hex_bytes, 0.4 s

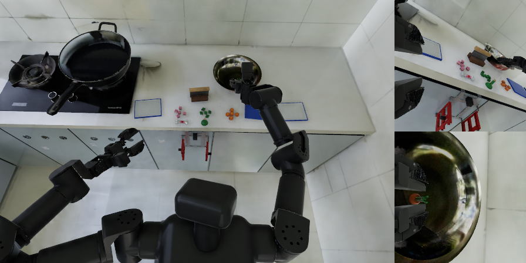R 222 920 800, -3 58 81, 100 -1 4, 24. L -266 885 439, 51 42 76, 36 70 -62, 42. Camera 961, 0 88 47, 100 0 0

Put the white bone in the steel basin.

97F7B65958528067D1B238008008008008008007BF
